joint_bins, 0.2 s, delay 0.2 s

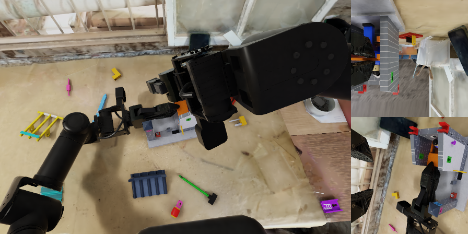R joints -109 -36 82 -115 24 -30 76, 461 20 297, 60 25 -76, -39 92 -1, 50. L joints -38 34 -39 -70 121 61 -15, 474 -11 89, 17 -98 0, -1 0 100, 5. Camera 164 16 718, 40 -3 -91, -7 -100 0

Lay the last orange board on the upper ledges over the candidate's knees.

128 128 128 128 128 128 128 135 128 128 128 128 128 128 128 46
